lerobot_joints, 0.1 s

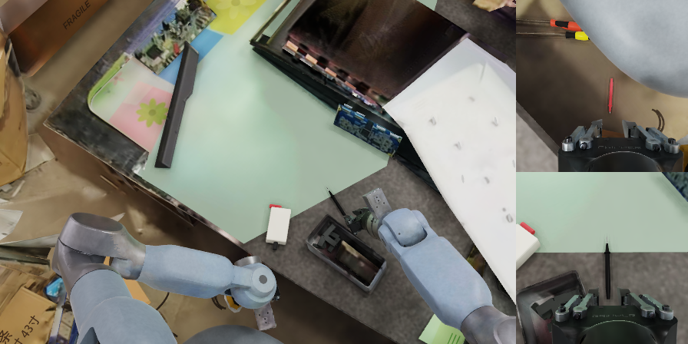R joints 8 78 -82 59 72 -30 -8, 540 72 348, 19 38 -91, 89 -45 0, 26. L joints 40 -45 46 -100 48 20 57, 237 144 269, 6 -6 -100, -74 67 -8, 30. Camera 100 73 1669, 29 19 -94, 56 -83 0
{"right_j1.pos": 7.5, "right_j2.pos": 78.3, "right_j3.pos": -82.1, "right_j4.pos": 58.8, "right_j5.pos": 72.2, "right_j6.pos": -29.6, "right_j7.pos": -7.6, "right_grip.pos": 25, "left_j1.pos": 39.6, "left_j2.pos": -45.5, "left_j3.pos": 46.1, "left_j4.pos": -99.9, "left_j5.pos": 47.9, "left_j6.pos": 19.6, "left_j7.pos": 56.5, "left_grip.pos": 29}

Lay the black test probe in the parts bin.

{"right_j1.pos": 8.4, "right_j2.pos": 78.5, "right_j3.pos": -84.1, "right_j4.pos": 58.8, "right_j5.pos": 74.2, "right_j6.pos": -28.4, "right_j7.pos": -7.3, "right_grip.pos": 24, "left_j1.pos": 41.1, "left_j2.pos": -52.4, "left_j3.pos": 47.2, "left_j4.pos": -85.6, "left_j5.pos": 48.3, "left_j6.pos": 16.1, "left_j7.pos": 49.8, "left_grip.pos": 29}
